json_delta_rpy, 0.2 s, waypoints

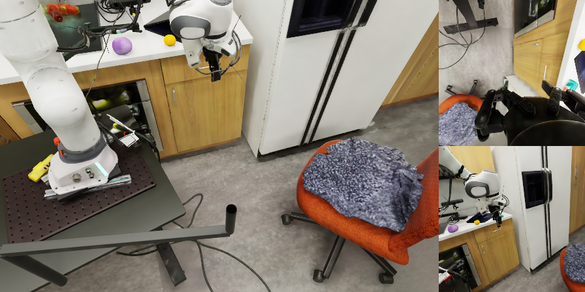R 504 85 207, 11 35 -93, 23 90 37, 87. Camera 84 -683 829, 32 54 -78, 86 -51 0

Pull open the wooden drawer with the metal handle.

{"arm": {"position": {"x": 27.0, "y": 29.8, "z": -18.4}, "rotation": {"roll": 4.8, "pitch": -1.5, "yaw": 0.4}}}
